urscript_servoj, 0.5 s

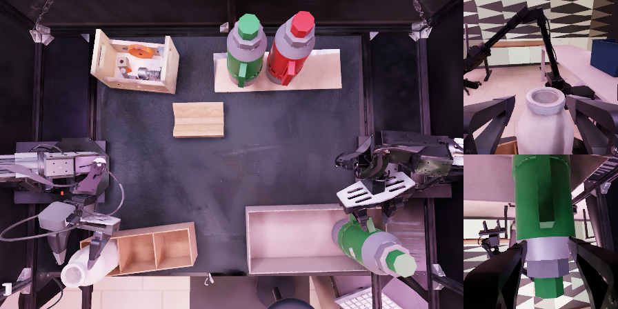R joints -7 -28 45 44 96 60, -128 -321 214, -73 -22 -64, 29 -96 0, 43. L joints 5 -21 62 105 -102 -49, -200 342 240, -98 20 -1, 20 98 0, 57. Camera -13 -3 857, 7 0 -100, -2 -100 0
servoj([-0.1248, -0.4864, 0.7889, 0.7633, 1.6812, 1.0455]) # right
rq_move(62) # right
servoj([0.0898, -0.3630, 1.0845, 1.8300, -1.7727, -0.8593]) # left
rq_move(2) # left

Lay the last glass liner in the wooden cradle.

servoj([-0.1647, -0.4508, 0.8278, 0.7399, 1.6529, 0.9654]) # right
rq_move(66) # right
rq_move(0) # left
